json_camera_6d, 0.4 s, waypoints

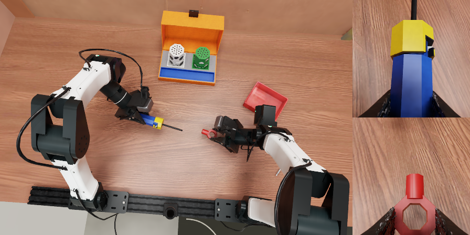R 137 62 777, -76 -2 65, 32 -88 35, 35. L -112 3 757, 59 60 54, -30 78 -54, 32. Camera 814, 1 -32 -95
{"right": {"position": [0.137, 0.062, 0.777], "rotation": [-0.562, -0.475, -0.677, 0.317, -0.880, 0.354], "gripper": 0.035}, "left": {"position": [-0.112, 0.003, 0.757], "rotation": [0.746, -0.156, -0.648, -0.304, 0.785, -0.540], "gripper": 0.032}}

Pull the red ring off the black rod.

{"right": {"position": [0.148, 0.088, 0.822], "rotation": [-0.560, -0.438, -0.704, 0.317, -0.898, 0.307], "gripper": 0.024}, "left": {"position": [-0.112, 0.003, 0.757], "rotation": [0.746, -0.156, -0.648, -0.304, 0.785, -0.539], "gripper": 0.000}}
